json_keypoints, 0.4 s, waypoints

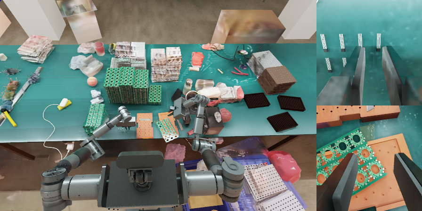R 561 -177 144, 8 59 -80, 99 -12 0, 28. L 494 164 29, 1 0 -100, 0 -100 0, 13. Camera -107 -41 1309, 54 -4 -84, -3 -100 2
{"right": {"points": [551.5, -248.5, 240.4, 537.0, -174.2, 144.2, 584.6, -180.1, 144.5]}, "left": {"points": [493.4, 164.2, 149.1, 494.0, 147.5, 29.1, 494.0, 181.0, 29.1]}}

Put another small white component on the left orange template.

{"right": {"points": [551.5, -248.4, 240.3, 537.1, -174.2, 144.1, 584.5, -180.1, 144.3]}, "left": {"points": [491.8, 158.0, 137.9, 492.5, 141.6, 17.8, 492.5, 174.9, 17.9]}}
